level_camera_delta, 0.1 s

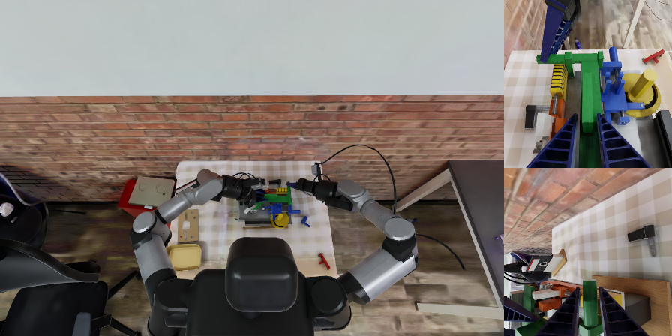R 173 1085 456, -68 57 47, 65 76 1, 23. L 63 1060 389, 82 57 2, 2 0 -100, 24. Camera 1296, 0 89 45, 100 0 0

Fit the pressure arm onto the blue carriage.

R502500501500501500499 L500499500500500500501
